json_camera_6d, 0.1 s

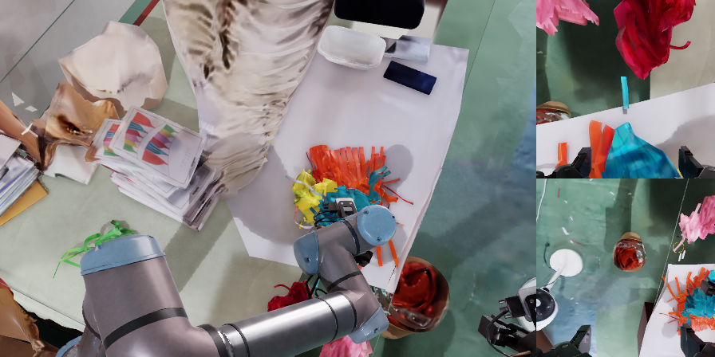R 406 243 812, 17 0 99, -95 -27 16, 88. L 157 178 1243, -16 29 94, -88 -47 0, 87. Camera 1255, 0 -47 -88
{"right": {"position": [0.406, 0.243, 0.812], "rotation": [-0.267, 0.963, 0.045, -0.949, -0.270, 0.160], "gripper": 0.088}, "left": {"position": [0.157, 0.178, 1.243], "rotation": [-0.447, 0.830, -0.334, -0.880, -0.475, -0.001], "gripper": 0.087}}

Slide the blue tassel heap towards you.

{"right": {"position": [0.406, 0.243, 0.812], "rotation": [-0.267, 0.963, 0.045, -0.949, -0.270, 0.160], "gripper": 0.088}, "left": {"position": [0.156, 0.180, 1.253], "rotation": [-0.447, 0.831, -0.332, -0.881, -0.474, 0.000], "gripper": 0.087}}
